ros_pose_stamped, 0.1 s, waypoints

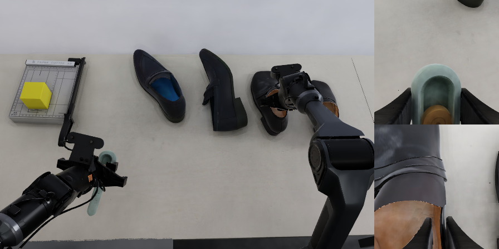R 471 -351 74, 33 -19 -92, -2 -98 19, 13. L 257 173 145, 55 -21 -81, -32 -95 3, 42. Camera -11 3 859, 47 -5 -88, -4 -100 4
right_pose: {position: {x: 0.4712, y: -0.3506, z: 0.0736}, orientation: {x: 0.980, y: 0.006, z: 0.170, w: 0.098}}
right_gripper: {position: 0.0130}
left_pose: {position: {x: 0.2571, y: 0.1725, z: 0.1452}, orientation: {x: 0.938, y: -0.151, z: 0.305, w: 0.065}}
left_gripper: {position: 0.0422}

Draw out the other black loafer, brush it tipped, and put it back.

right_pose: {position: {x: 0.4759, y: -0.3506, z: 0.0886}, orientation: {x: 0.978, y: 0.008, z: 0.187, w: 0.098}}
right_gripper: {position: 0.0000}
left_pose: {position: {x: 0.2568, y: 0.1729, z: 0.1447}, orientation: {x: 0.939, y: -0.150, z: 0.302, w: 0.061}}
left_gripper: {position: 0.0001}
